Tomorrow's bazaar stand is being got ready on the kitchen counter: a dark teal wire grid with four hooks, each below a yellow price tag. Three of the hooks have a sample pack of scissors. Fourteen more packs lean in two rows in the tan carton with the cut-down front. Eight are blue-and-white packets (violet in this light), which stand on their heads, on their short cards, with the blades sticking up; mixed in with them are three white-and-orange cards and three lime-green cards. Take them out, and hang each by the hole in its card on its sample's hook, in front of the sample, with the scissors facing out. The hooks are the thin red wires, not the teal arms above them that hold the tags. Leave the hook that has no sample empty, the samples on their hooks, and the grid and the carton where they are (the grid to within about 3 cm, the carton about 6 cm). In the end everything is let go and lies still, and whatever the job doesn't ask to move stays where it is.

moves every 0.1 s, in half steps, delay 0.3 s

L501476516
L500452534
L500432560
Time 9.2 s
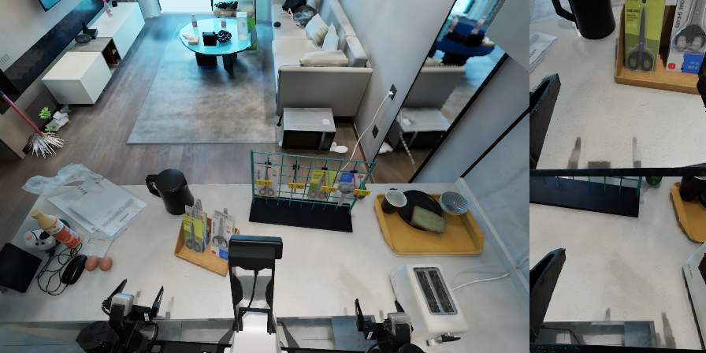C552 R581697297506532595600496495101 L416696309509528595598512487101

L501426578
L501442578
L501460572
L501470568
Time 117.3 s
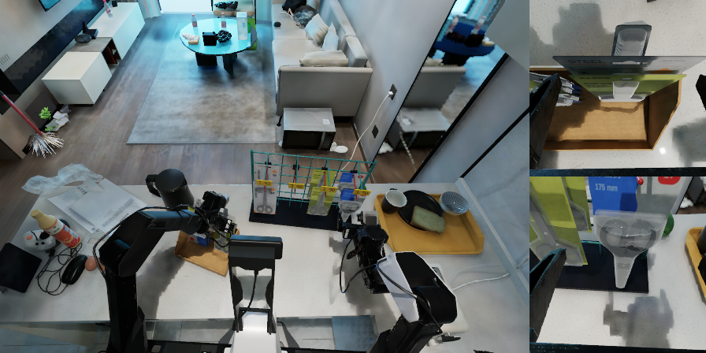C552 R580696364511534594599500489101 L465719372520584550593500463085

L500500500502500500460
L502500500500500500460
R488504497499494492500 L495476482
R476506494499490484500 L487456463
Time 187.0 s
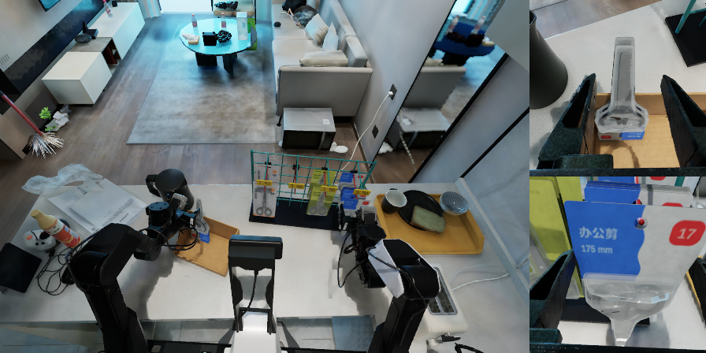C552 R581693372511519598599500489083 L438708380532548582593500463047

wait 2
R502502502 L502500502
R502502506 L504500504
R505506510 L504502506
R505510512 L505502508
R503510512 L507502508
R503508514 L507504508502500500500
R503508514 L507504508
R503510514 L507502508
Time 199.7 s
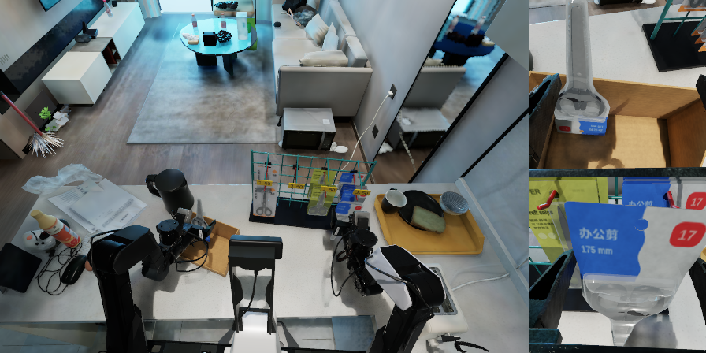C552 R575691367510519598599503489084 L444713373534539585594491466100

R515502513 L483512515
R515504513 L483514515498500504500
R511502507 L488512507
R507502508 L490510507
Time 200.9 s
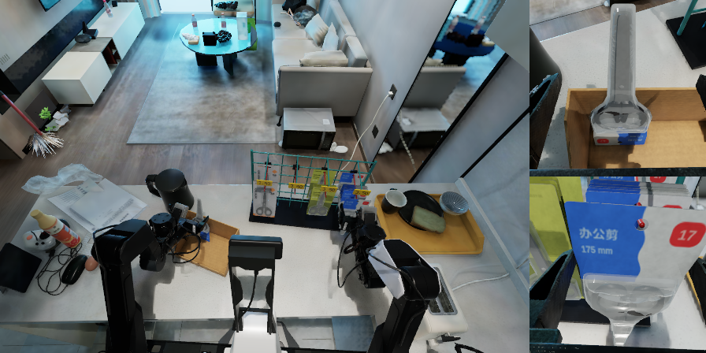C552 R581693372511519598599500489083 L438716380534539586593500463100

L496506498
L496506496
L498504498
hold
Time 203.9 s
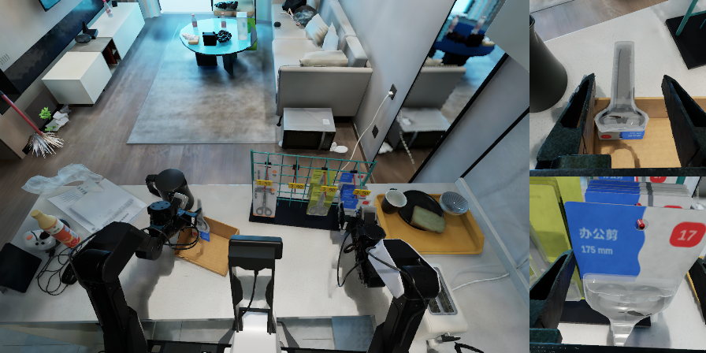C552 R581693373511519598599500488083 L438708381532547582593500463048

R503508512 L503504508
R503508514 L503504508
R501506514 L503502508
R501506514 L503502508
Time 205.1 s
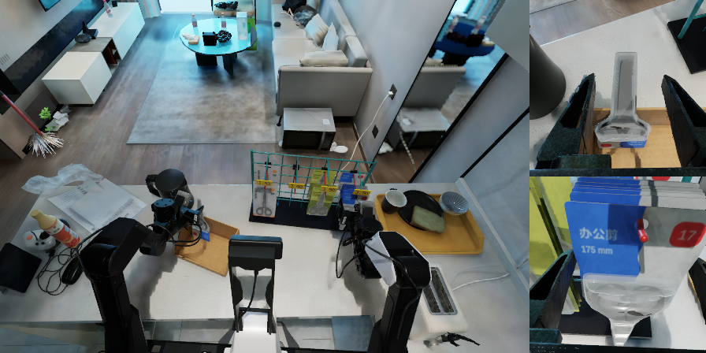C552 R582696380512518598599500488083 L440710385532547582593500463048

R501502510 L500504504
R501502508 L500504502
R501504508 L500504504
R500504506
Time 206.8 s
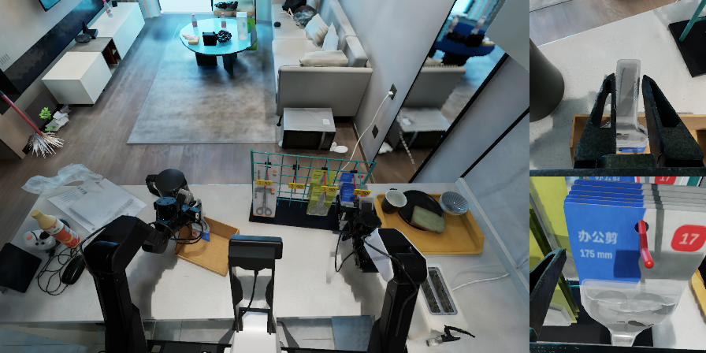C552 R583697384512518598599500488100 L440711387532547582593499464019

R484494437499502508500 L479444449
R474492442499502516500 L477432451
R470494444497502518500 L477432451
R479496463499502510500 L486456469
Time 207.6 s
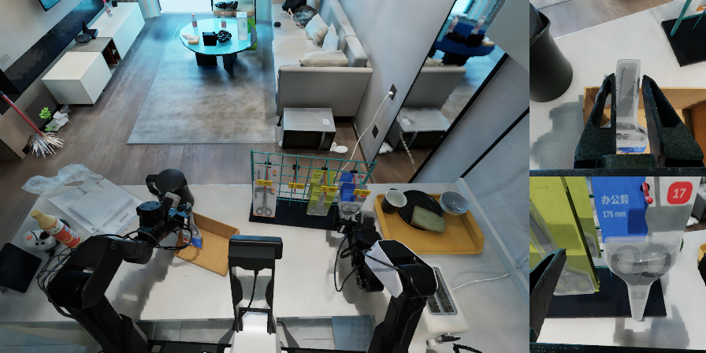C552 R578696369513520597598513485100 L435699373532549581594498465019

R459498487496506532500 L519456481496484470490
R455496487496506534500 L532472492494484470490
R455492487498506534500 L538484497492486470490
R455494487498506534500 L540484499494488468490
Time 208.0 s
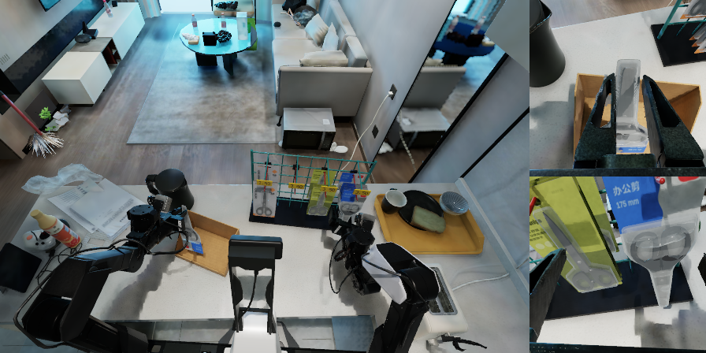C552 R572696367513525596592533479100 L436690366531547582595483473019

R455496485498506534500 L538486499494486466490
R455496485496506532500 L538488497492486468490
R455496485496506532500 L540492497492486468490
R455492487498508534500 L542498497492486468490
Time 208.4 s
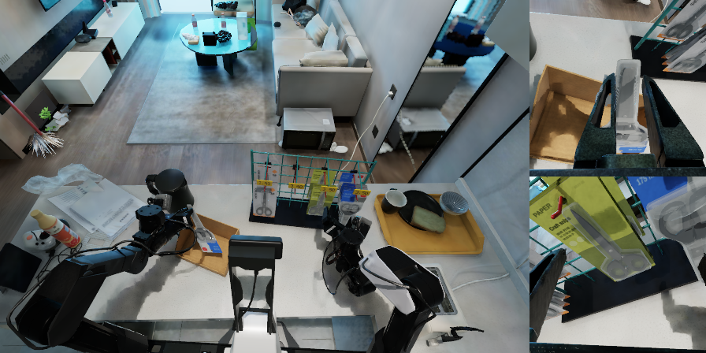C552 R564696364512530595579555473100 L442687366532545583591460487019

R453494485498508534500 L544504497492486468490
R449494485498506534500 L548512495490486469490
R449494483496506534500 L550514495490486469490
R449496483496506532500 L550516495492486468490
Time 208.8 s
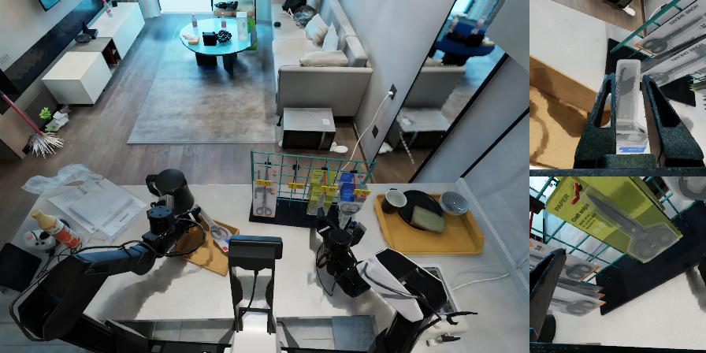C552 R555695361510534593560573467100 L449687366532544584580439501019

R447496484498506532500 L550514495492486468490
R447498484498506532500 L550514497492486468490
R449500483496504530500 L552512498492486468490
R453500485496504528500 L550514497492486468490
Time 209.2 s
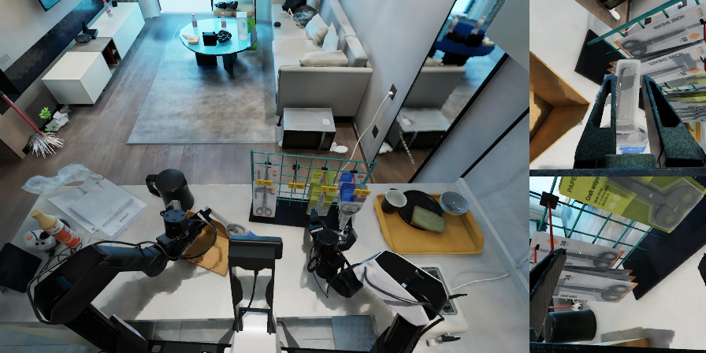C552 R546694358507538592537585463100 L458690365531543585562423516019

R459498487498504526500 L550512497492486466490
R463500488497504520500 L550512497492486466490
R467502488497504518500 L550512499492486468490
R473500490497502516500 L550512499492486468490
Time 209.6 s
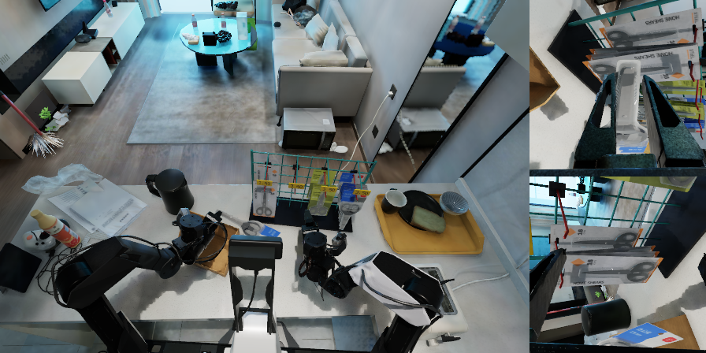C552 R537694356502540592515590460100 L467693364530542586540413528019

R477500492499502512500 L550510497492484466490
R484500495499502508500 L548510497492486470490
R486502495498500506500 L546508497494490476490
R492504507 L540504497497492482490
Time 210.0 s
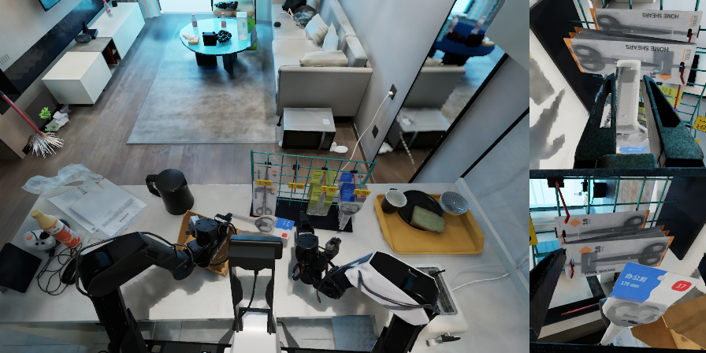C552 R532694354500541591503591459100 L476697364529541586515409538019

R497508516 L536500498497496486490
R499512522 L530496498499498492490
R503512522 L520494501
R501510520 L516496499
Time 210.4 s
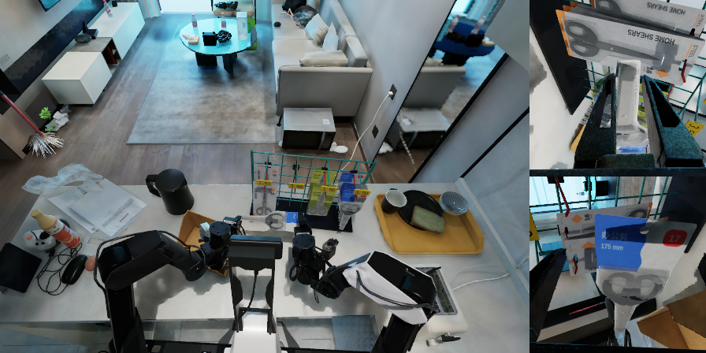C552 R530694355498542591500591458100 L484699363529541586501410543019

R501506512 L510496499
R501504510 L508496499
R501504514 L508494501
R501506514 L508494499
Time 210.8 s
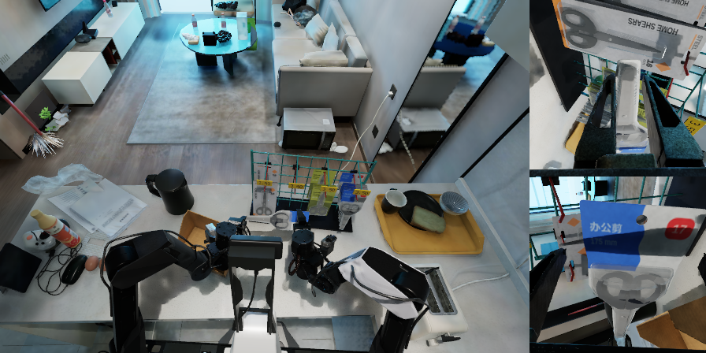C552 R530696358499542591500591458100 L487699363529541587501409542019

R501506512 L506494500
R501506512 L504496500
R501504508 L502496500
R500502504 L502496500
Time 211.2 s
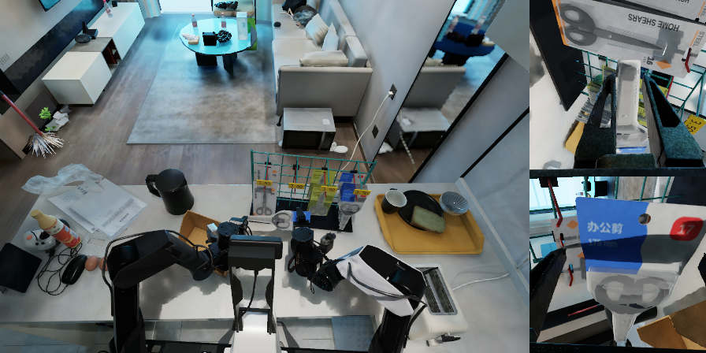C552 R530697360498542591500591458100 L488698363529541587501409542019

L502494500
L500494502
L500496502
hold
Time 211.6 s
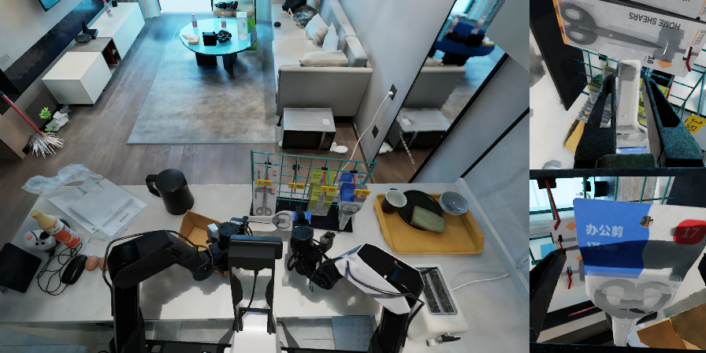C552 R530697361499542591500591458100 L488698363529540587500409542019

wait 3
R500500500500500500460
R502500500500500500460
R500500500500500500460
R500500500500500500460
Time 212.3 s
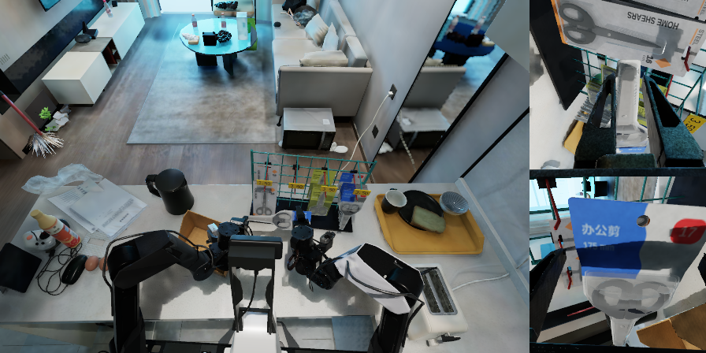C552 R530697361499542591500591458086 L488698363529540587500409542019

R500500500500500500460
R500500500500500500460
hold
hold
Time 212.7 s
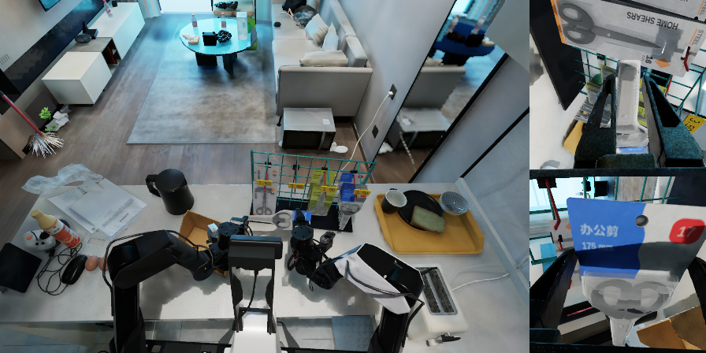C552 R530697361498542591500591458084 L488698363529540587500409542019

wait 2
L500500498500500500530
L498498496500500500530
R510498499501498492490 L485494485500500502523
R520496499503496482490 L472490478
R532494500502494474490 L454486471501502510500
R538492503504492468490 L440488470499502520500
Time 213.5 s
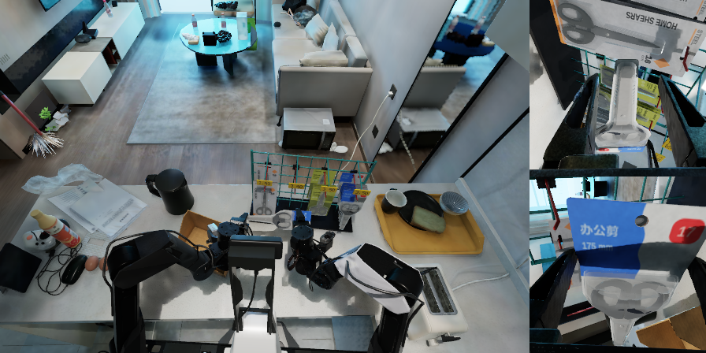C552 R530697361499542591504591458084 L487698362529540587500409542047

R540490505504492466490 L436488472500502524500
R540492503504492466490 L438490476500504526500
R540490501504492466490 L440492478500504528500
R540492501504492466490 L441494482500502528500
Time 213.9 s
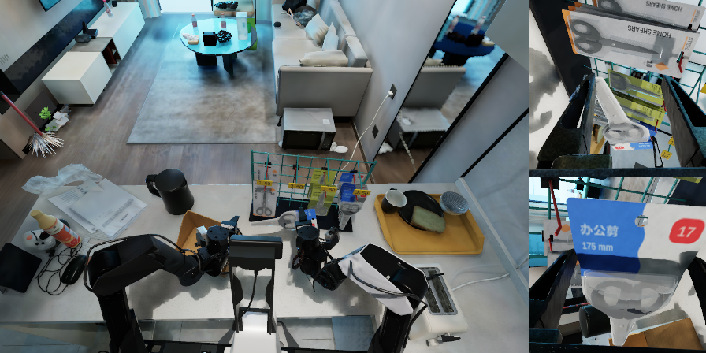C552 R537697362503540591528588461084 L477695357526543587511410542047

R540492503504492466490 L443494482502502526500
R540492503504492466490 L443494482502502526500
R542492501504492466490 L445494484500500526500
R542492501504492468490 L445494484500500526500
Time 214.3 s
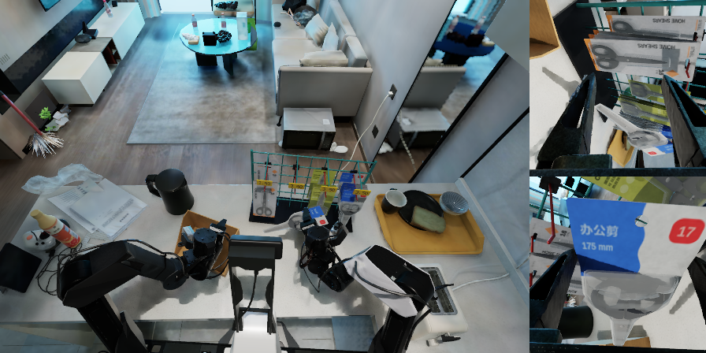C552 R544696363507537593553577465084 L467694354520546586529413540047

R544492501504492466490 L449494483499502522500
R544490503506492466490 L449496483499502520500
R546492503504492466490 L451496485499500520500
R548492503504494466490 L453496485501500518500
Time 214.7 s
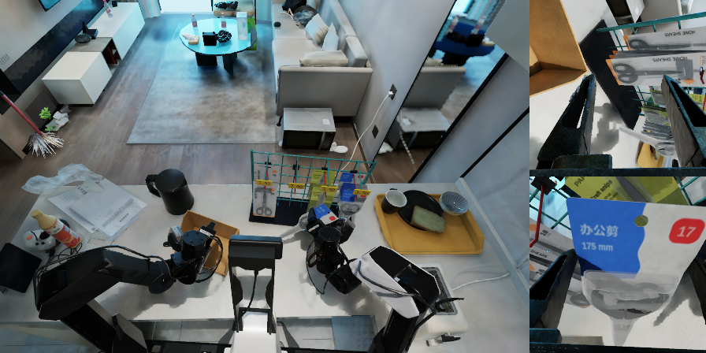C552 R552695363509533594575560471084 L457692350513549586545420539047

R550490503504494466490 L457496487501502518500
R550492503504492466490 L457498487499500516500
R550492503506492466490 L461498489499500514500
R550492503506494466490 L463498488501500514500
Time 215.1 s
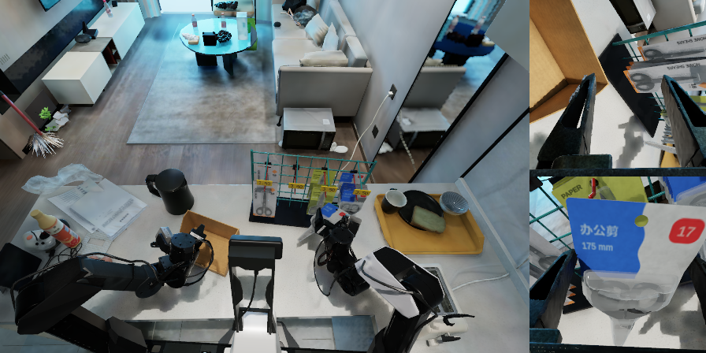C552 R560694364511528595590539478084 L448691348508550586556426538047

R552496502502494466490 L467498488501500514500
R552498502502494466490 L469498488499500512500
R551496507502496474490 L473498490499500510500
R545496509503498484490 L478500494501500508500
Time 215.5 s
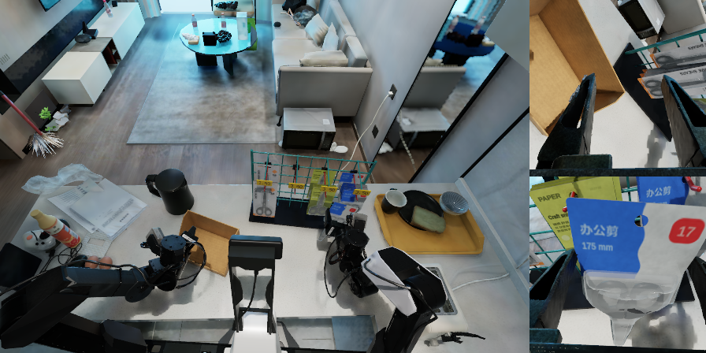C552 R569692365510523597598514486084 L442690346503550587563431537047

R530498506501500492490 L484502495498500506500
R523500508 L486502495498500506500
R517502511 L486500495500500506500
R517504511 L488500495
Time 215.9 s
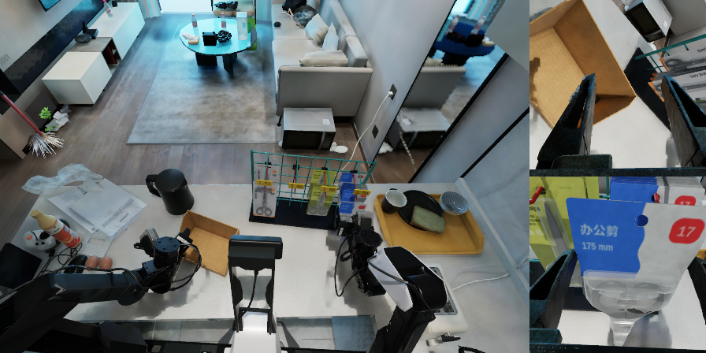C552 R577692367511520597599501489084 L438690345501550586567435537047

R511504507 L492500497500500502500
R507502508 L492500497498500504500
R505502512 L490500497
R505504514 L490500497500500504500
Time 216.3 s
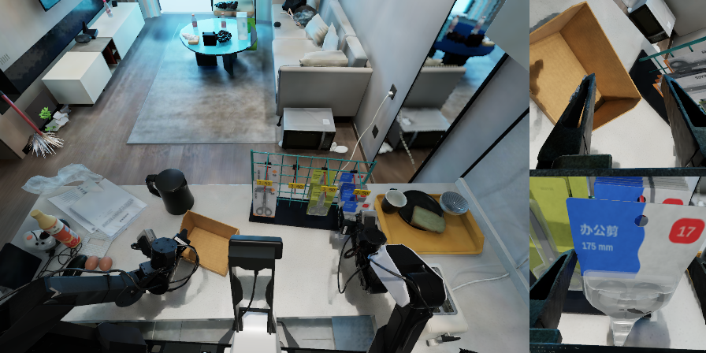C552 R580692368511520597599500489084 L436690345500550587568437536047

R503506512 L490500497
R501504512 L490500497500500504500
R501502508 L492502497
L496502496
